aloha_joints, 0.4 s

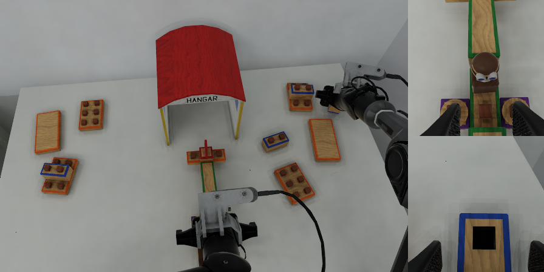R joints -10 126 -85 -32 17 41, 536 -404 41, 59 -24 -77, -37 -93 0, 60. L joints -78 98 -58 51 55 -106, 211 -3 131, 63 -2 -78, -1 -100 1, 37. Camera 31 36 772, 50 -6 -86, -11 -99 0
[-1.365, 1.710, -1.015, 0.899, 0.952, -1.856, 0.39, -0.171, 2.198, -1.479, -0.557, 0.289, 0.710, 0.64]

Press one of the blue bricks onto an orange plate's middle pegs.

[-1.365, 1.710, -1.015, 0.899, 0.952, -1.856, 0.40, -0.171, 2.199, -1.479, -0.557, 0.283, 0.716, 0.61]
